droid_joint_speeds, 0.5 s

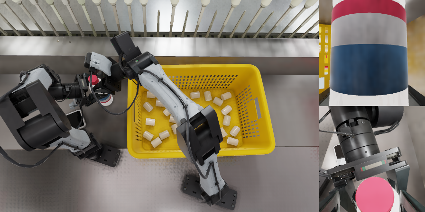R joints 54 126 112 -39 -48 -36, 214 276 198, -36 77 -53, 93 36 -11, 62. L joints 50 89 45 -66 58 -67, 223 279 118, 54 -68 -49, 78 62 -1, 60. Camera -1 -7 830, 31 7 -95, 32 -95 3

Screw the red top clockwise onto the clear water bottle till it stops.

[-0.01, 0.04, 0.06, -0.05, -0.03, -0.04, 0.37, 0.00, 0.00, 0.00, -0.01, 0.00, 0.00, 0.51]
